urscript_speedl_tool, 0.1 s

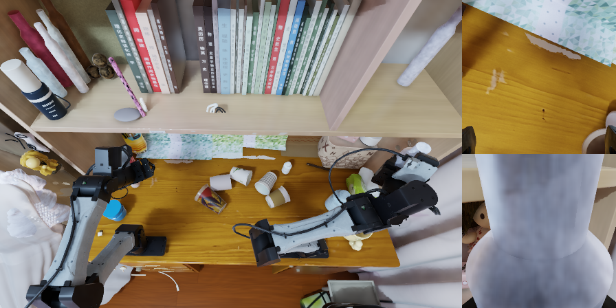R 481 506 304, 59 4 81, 81 -8 -58, 51. L -322 698 376, 12 78 61, 91 -33 25, 86. Camera 911, 1 84 54, 100 -1 0

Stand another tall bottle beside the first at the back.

speedl(in_tool([0.000, 0.000, 0.000, 0.03, -0.02, 0.01]), a=5) # right
rq_move(231) # right
speedl(in_tool([0.000, 0.000, 0.000, 0.02, 0.02, 0.02]), a=5) # left
rq_move(29) # left
